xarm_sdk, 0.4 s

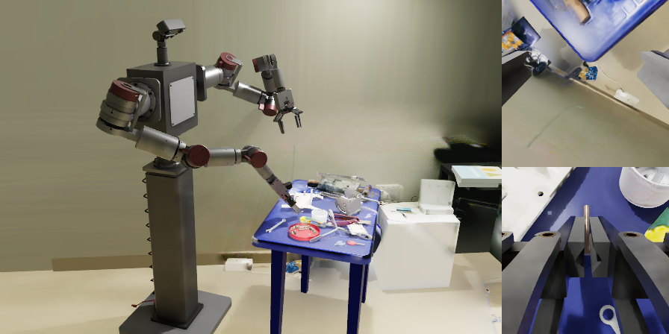R 503 81 34, 46 40 -79, 65 -76 0, 4. L 369 462 265, 28 0 -96, -64 -75 -19, 82. Camera 940 -1676 883, -32 88 -34, 94 34 0
right.set_servo_cartesian([502.7, 80.8, 34.0, 180.0, -37.6, 40.6])
right.set_gripper_position(41)
left.set_servo_cartesian([368.9, 461.6, 264.9, -169.1, -12.3, -42.7])
left.set_gripper_position(843)

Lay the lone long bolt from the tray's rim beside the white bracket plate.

right.set_servo_cartesian([502.6, 82.6, 22.1, 180.1, -37.7, 40.6])
right.set_gripper_position(0)
